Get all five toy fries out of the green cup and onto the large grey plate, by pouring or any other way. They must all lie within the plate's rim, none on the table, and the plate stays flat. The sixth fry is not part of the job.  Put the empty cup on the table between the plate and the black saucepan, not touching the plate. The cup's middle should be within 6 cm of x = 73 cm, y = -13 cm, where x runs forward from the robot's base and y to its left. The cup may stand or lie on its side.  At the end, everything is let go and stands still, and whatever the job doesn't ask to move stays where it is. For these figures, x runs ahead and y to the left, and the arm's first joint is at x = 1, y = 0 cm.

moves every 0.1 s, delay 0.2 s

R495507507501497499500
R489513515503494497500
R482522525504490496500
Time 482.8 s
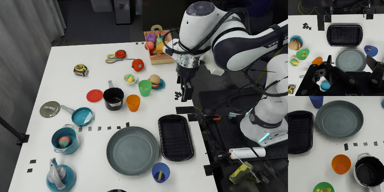C552 R535659377500600501508501400088e650561377

R475527532506488495500
R471529536506486494500
R476521528505489495500
R475521528505489495500
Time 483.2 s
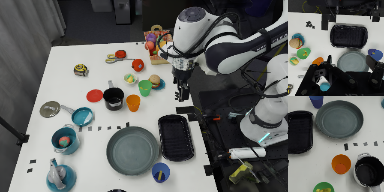C552 R532666384504600506518505402088e643560377

R473521530506487495500
R471524534506485495500
R470527537507484494500
R469529538507484493500
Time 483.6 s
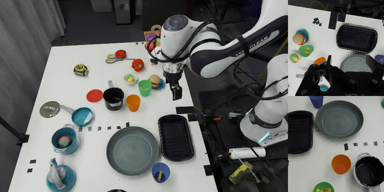C552 R527672390508599511527508404088e632559378

R470528536507484493500
R470529536507483493500
R469529537508482493500
R472526533507484494500
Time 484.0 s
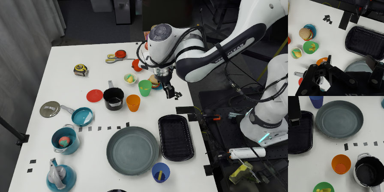C552 R520682401513597520544512411088e617561378

R472526534507483493500
R472527535508482493500
R475522530507484494500
R475524531507483493500
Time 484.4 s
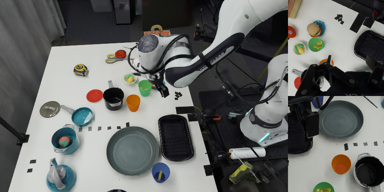C552 R515689408516595528557514419088e606564379

R474526532508481492500
R478519526506485494500
R478522527507483494500
R477523529508481493500
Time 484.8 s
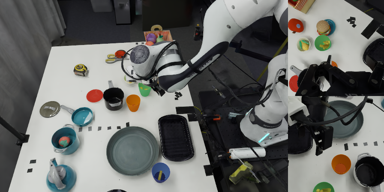C552 R510697416518591537570515430088e596568379

R477525532509478492500
R477527532509477491500
R479526530510477490500
R480524527510478490500
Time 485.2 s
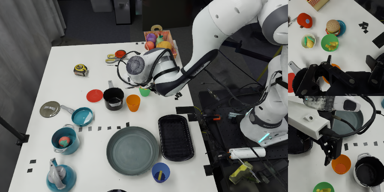C552 R506705425516586549584514448088e587574380

R483517519507483493500
R484514516506484494500
R485511514506484494500
R487509514507484494500
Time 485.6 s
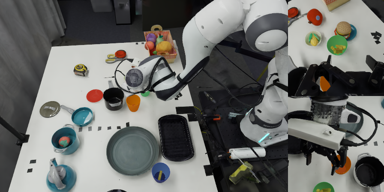C552 R503712431514580558593509465088e580579380

R489508512506485495500
R490508510506486495500
R490507509505487495500
R491506508505488496500
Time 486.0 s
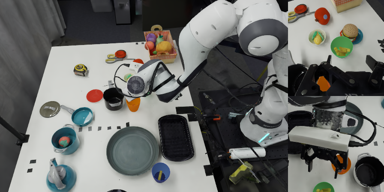C552 R501715434511576564597506477088e577581380

R491505508505488496500
R492505508505488496500
R493503506503491497500
R494502504502494498500
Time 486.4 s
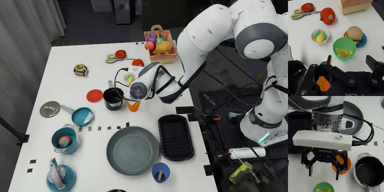C552 R500718436507572569599501489088e575583379

R495500502501496499500
R494498502501497500500
R494498501501497500500
R494498501
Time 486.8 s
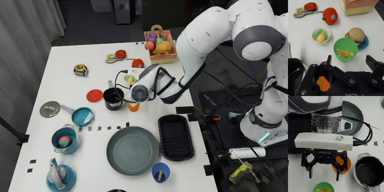C552 R500719437506571570600500492088e574584379

R495498501
R497499501
R498500501
hold
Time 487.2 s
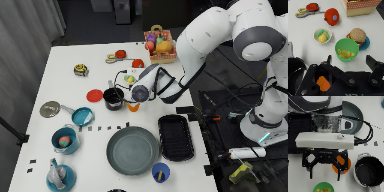C552 R499718437504570571600500494088e574584378

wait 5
R501507504
R503515508
R504525514
R504530518
R503529517
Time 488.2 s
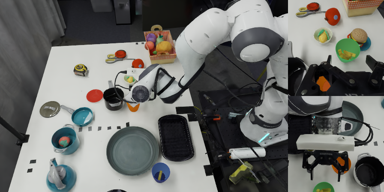C552 R500721439504570571600499496088e573586378

R502525516
R500521514499502502500
R500517512499502503500
R499512509499502503500
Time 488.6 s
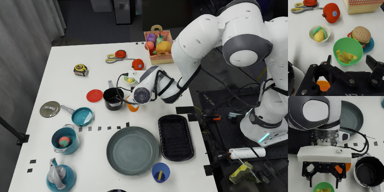C552 R501728443504570571600497497088e569590379

R500509508500503503500
R500508507500503503500
R500508507500503503500
R500508507500502503500
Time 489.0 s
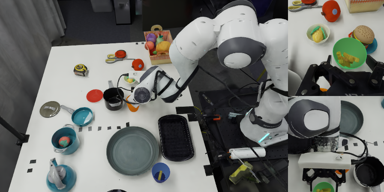C552 R501731446504570571600497497088e567593380

R501508508499502503500
R501509508499502503500
R501507507499503503500
R500505504500503503500
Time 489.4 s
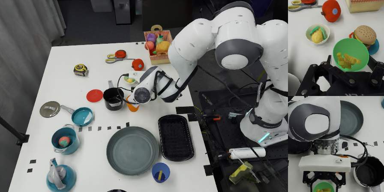C552 R501733448504570571600497497088e566594381

R500503502500503503500
R500502501500502503500
R500502501500502503500
R501502500499503503500
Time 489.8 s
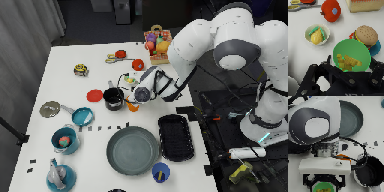C552 R501734449504570571600498497088e566595382

R501502500499502502500
R501502500
R501501499499501500460
R501501499499501500460
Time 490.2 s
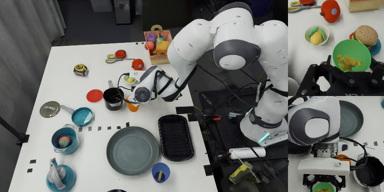C552 R501734449504570571600500495088e566595382

R500500499500500500460
R500499499500500500460
R500500499500500500460
R500500499500500500460
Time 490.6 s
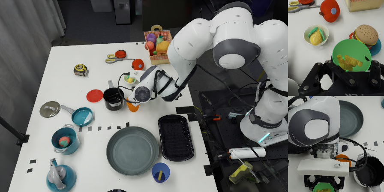C552 R501734449504571571600500495073e566595382

R500500499500500500460
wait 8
R501488500
R501476499498500500490
R502454496494500500490
R505434493489500500490
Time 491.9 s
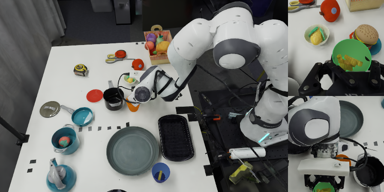C552 R500734449503571570600500495073e567594383

R509425479483500499490
R512424466478500499490
R513440455477499499490
R514457450478498498490
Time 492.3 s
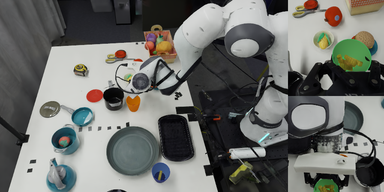C552 R497719446502578563600503493073e574585385

R513472448480498498490
R513485463486498497490
R511491464487498497490
R509495462487498497490
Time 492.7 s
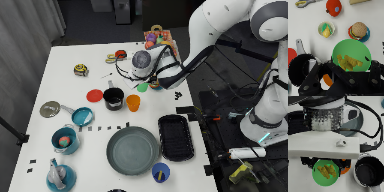C552 R497705431500590544600504493073e587574385

R506495455485498498490
R506494465488498498490
R505495464488498498490
R504496462488499498490
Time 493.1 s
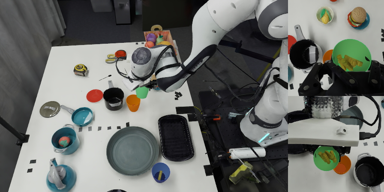C552 R496705419500594533600503493073e589573385

R503498457487499498490
R504498467490498498490
R503499465489498498490
R502500463488498499490
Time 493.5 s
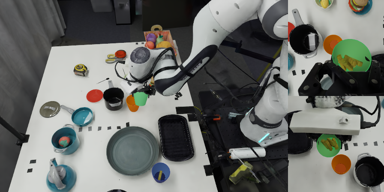C552 R495705409499597524600503492073e590572384

R500502457487498499490
R501501468490498499490
R499503466490498499490
R498506464489498499490
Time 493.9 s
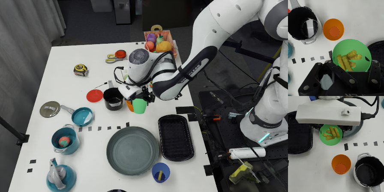C552 R494706397499599514600502492073e590572383

R495509458487498500490
R495508468490498500490
R492509467490498500490
R488510465489498501490
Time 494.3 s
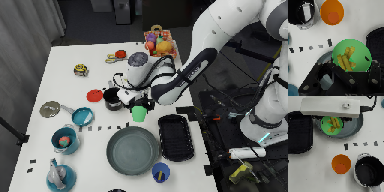C552 R494707386500600505600501491073e589572382

R485512459487498502490
R487510468490497502490
R486512468490497502490
R485512465489498502490
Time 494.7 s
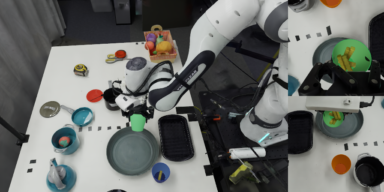C552 R492710373500600495600500491073e587574382

R483514459487498502490
R485511469490498502490
R486512471490498502490
R486511474491498502490
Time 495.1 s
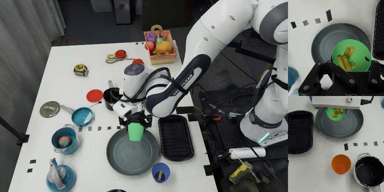C552 R490712364499599487600500491073e584576382

R487510475491498502490
R487510477492498502490
R488508482493498502490
R489508486494498502490
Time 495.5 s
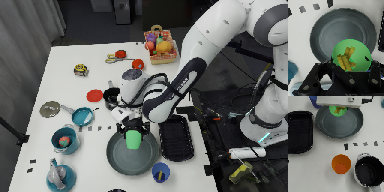C552 R487715354499598480600500492073e580579382

R490507489494499502490
R491506490495499502490
R492506490495498502490
R492505491495498502490
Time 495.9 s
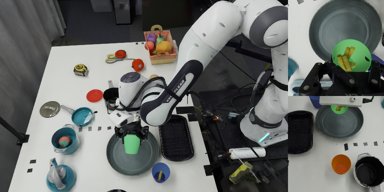C552 R486716350498597476600500491073e578581383

R492505491495498502490
R492505492496498502490
R493505495497498502490
R494504497497498502490
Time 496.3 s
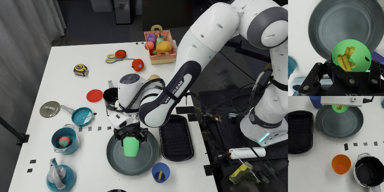C552 R485717348498596474600500491073e577582383

R495503498497498502490
R495503499497499502490
R495503499498499502490
R495503499498498501490
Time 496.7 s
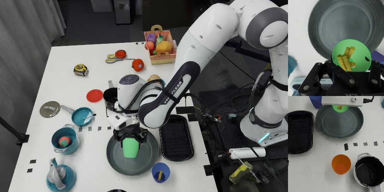C552 R485717347498596473600500491073e577582383

R496503500
R497502500
R499502501
hold
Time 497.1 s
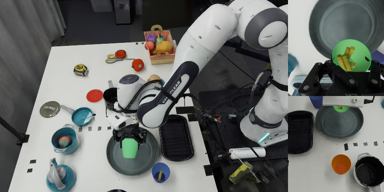C552 R484718347497596471600501493073e576583383

hold
hold
hold
hold
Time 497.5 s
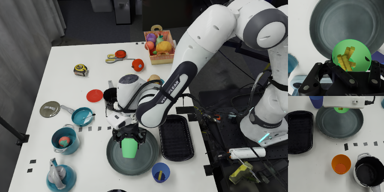C552 R483718347497596471600501493073e576583383

hold
hold
hold
hold
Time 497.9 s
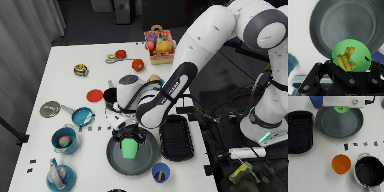C552 R483718347497596471600501493073e576583383

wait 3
R500500497496501500490
R499502494492501501490
R498506489485500501490
R498510485479499502490
R497513485475499503490
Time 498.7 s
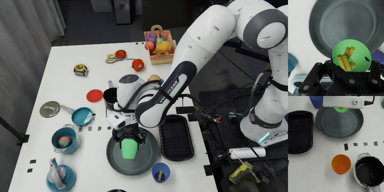C552 R483718345497594466600500492073e575584385

R494514485473500503490
R492512485472500504490
R489508484471500504490
R489504483470500504490
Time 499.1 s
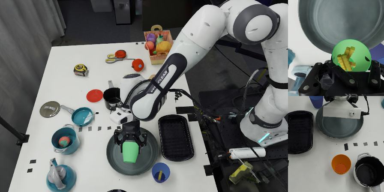C552 R484721341496583444600499492073e573590396

R489499483470500504490
R489495485469500504490
R489491486469501504490
R489487489469501504490
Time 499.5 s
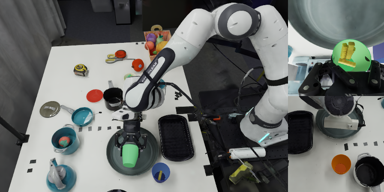C552 R484723337495565424600499492073e571601409

R489483491469501504490
R489479493469501505490
R489476494469502505490
R489477496474502505490
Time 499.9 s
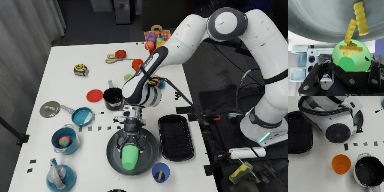C552 R484721334494542409600498492073e571614420

R490478498479502504490
R491483499486501504490
R492486500491501503490
R493488500495501503490
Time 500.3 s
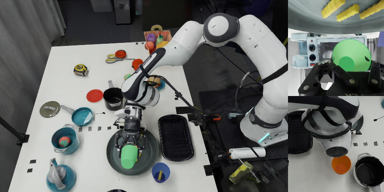C552 R483717333492522403600498492073e572623427

R495489501497500503490
R496490502497500503490
R497491502497500502490
R498494503
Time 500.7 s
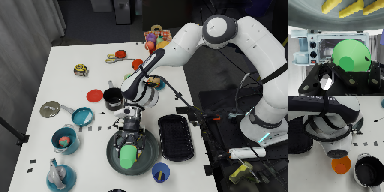C552 R482716333492520402600498491073e572625427

R499497502
hold
hold
hold
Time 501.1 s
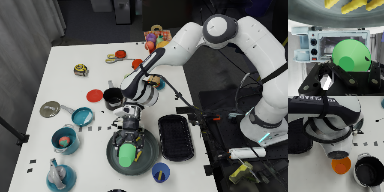C552 R481714334491517402600499491073e573626428

hold
hold
hold
hold
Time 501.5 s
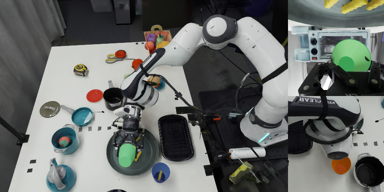C552 R481714333491516402600500491073e573627429

hold
R501500501505499500490
R501498501509499500490
R499496503517499501490
R499494505524499501490
R500494506530498500490
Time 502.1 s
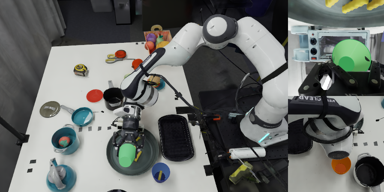C552 R480714334492519402600502492073e573624427

R501493508533498499490
R501495512534499499490
R501498517535499499490
R500500523535500499490
